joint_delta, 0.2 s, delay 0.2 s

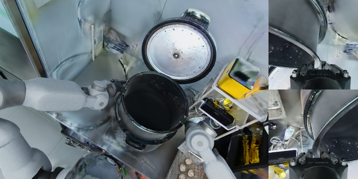R joints -58 -18 48 131 -8 19 -72, 420 -340 397, 64 -10 -76, 35 92 17, 18. L joints 90 66 -67 -123 13 3 27, 520 -1 405, 73 -35 -60, 34 93 -12, 18. Camera -1 -4 1196, 53 -5 -85, 22 -96 19

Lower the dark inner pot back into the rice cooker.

R467564399557358448530482 L609521525467571620507482
